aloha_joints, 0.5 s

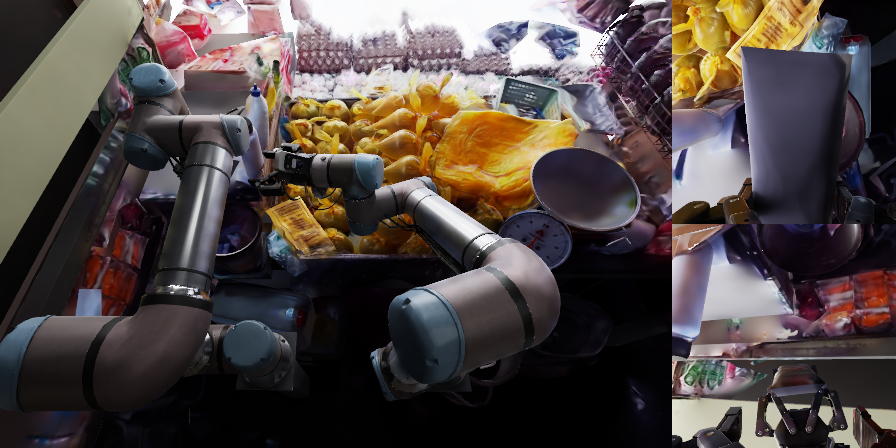R joints 109 -91 122 -185 -38 -22, 387 239 543, 28 92 -26, -96 29 -2, 88. L joints 91 -103 99 -94 -85 -74, 431 408 491, 14 9 -99, -96 26 -12, 62. Camera -167 18 1177, 52 3 -85, 1 -100 -3
[1.582, -1.796, 1.734, -1.647, -1.492, -1.290, 0.71, 1.894, -1.586, 2.125, -3.229, -0.670, -0.376, 1.00]

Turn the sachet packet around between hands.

[1.566, -1.815, 1.727, -1.615, -1.487, -1.326, 0.26, 1.947, -1.490, 2.092, -3.346, -0.677, -0.416, 1.00]
